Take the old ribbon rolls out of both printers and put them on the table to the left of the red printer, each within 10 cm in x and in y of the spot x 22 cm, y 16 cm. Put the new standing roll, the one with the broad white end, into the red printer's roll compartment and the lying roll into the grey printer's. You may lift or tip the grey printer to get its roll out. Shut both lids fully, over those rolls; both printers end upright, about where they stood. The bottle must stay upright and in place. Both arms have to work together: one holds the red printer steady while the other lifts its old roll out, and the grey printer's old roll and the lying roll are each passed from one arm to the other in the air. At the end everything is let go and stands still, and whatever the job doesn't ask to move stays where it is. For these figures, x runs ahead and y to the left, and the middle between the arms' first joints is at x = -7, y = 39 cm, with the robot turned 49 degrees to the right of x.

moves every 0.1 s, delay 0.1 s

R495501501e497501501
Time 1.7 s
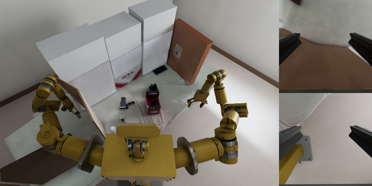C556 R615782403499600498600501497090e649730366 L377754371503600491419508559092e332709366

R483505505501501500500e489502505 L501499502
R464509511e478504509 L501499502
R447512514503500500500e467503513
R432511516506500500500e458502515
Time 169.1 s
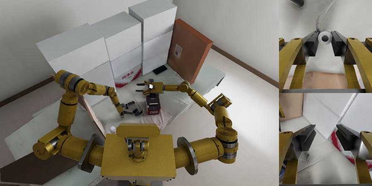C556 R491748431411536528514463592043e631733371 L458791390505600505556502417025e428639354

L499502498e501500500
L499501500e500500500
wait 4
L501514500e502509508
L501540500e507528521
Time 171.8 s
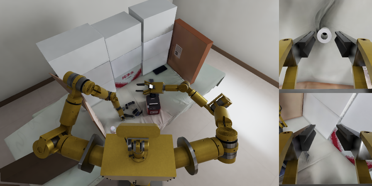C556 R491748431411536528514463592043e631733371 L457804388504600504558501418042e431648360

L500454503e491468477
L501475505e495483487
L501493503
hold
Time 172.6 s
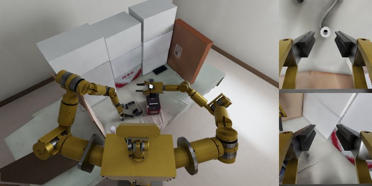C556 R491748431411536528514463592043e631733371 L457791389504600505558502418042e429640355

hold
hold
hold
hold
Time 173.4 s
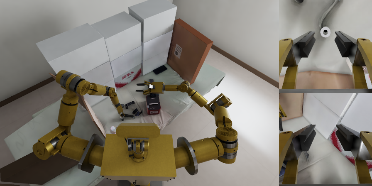C556 R491748431411536528514463592043e631733371 L457791389504600505558501418042e429640355

done
